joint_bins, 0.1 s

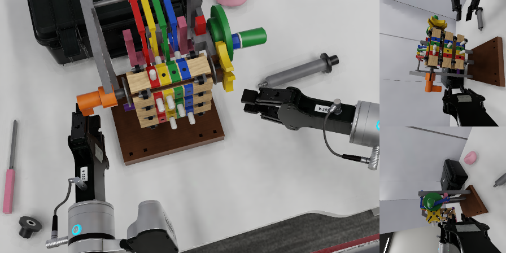R joints 4 106 -117 -49 147 55 -46, 348 -91 162, 53 81 -24, -12 -21 -97, 26. L joints -4 -116 156 60 100 -56 303, 391 137 149, 97 -14 -19, -21 -14 -97, 36. Camera 110 69 822, 32 -9 -94, -27 -96 0

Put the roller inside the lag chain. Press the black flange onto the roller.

127 128 129 127 127 127 123 114 130 128 126 133 125 130 129 150
